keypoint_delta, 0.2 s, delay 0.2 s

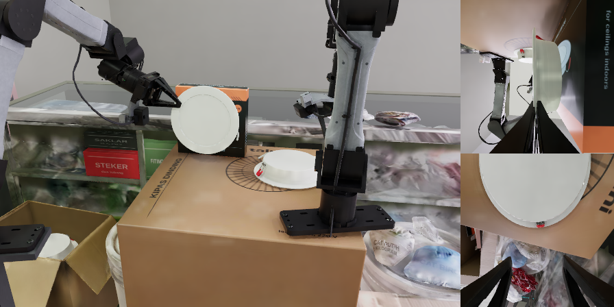R 242 295 830, -6 100 -2, -21 0 98, 65. L -130 228 883, 88 43 -18, 18 4 98, 4. Camera 375, 0 38 93, 100 0 0

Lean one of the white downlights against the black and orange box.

R500500500501500496499500504 L502521504498504497500504505
